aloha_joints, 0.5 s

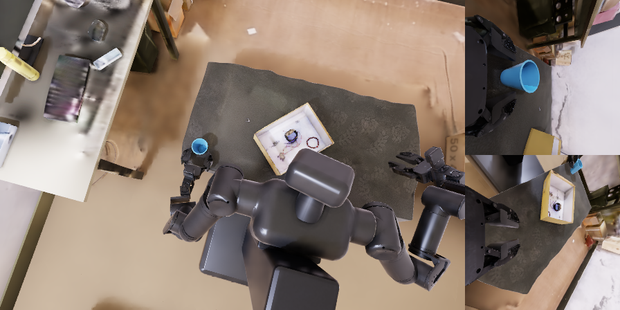R joints 28 -42 -38 -121 3 38 81, 325 -435 261, 35 44 -83, 78 -63 0, 34. L joints 36 20 2 -57 33 -53 -22, 189 425 37, 95 1 -31, 0 -100 -1, 80. Camera -11 201 1403, 15 4 -99, 26 -97 0
[0.627, 0.358, 0.032, -0.987, 0.582, -0.930, -0.380, 0.97, 0.491, -0.738, -0.669, -2.110, 0.052, 0.659, 1.415, 0.41]

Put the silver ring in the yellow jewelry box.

[0.808, 0.421, 0.042, -1.228, 0.564, -0.807, -0.262, 1.00, 0.491, -0.738, -0.669, -2.110, 0.052, 0.659, 1.415, 0.42]
